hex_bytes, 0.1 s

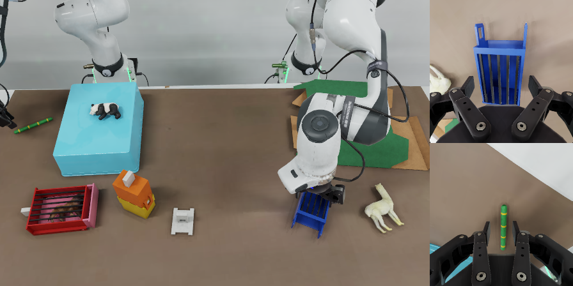R -663 826 682, 17 98 8, -53 2 85, 39. L 293 813 398, 23 97 1, -89 21 40, 87. Camera 889, 2 81 59, 100 -2 0

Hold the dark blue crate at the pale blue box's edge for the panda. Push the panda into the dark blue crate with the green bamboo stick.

81281B80C7F67E58068FE800800800800800800000
